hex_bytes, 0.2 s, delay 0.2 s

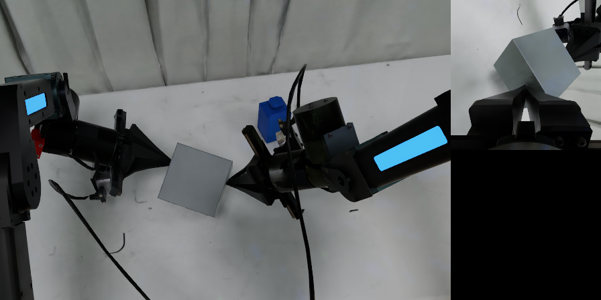R 12 675 449, -77 59 24, -48 -79 39, 0. L -95 664 481, 89 45 4, 9 -10 -99, 0. Camera 783, 0 80 60, 100 0 0

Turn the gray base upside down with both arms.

8017F27FD80B803800FFF803804800800800800FFF
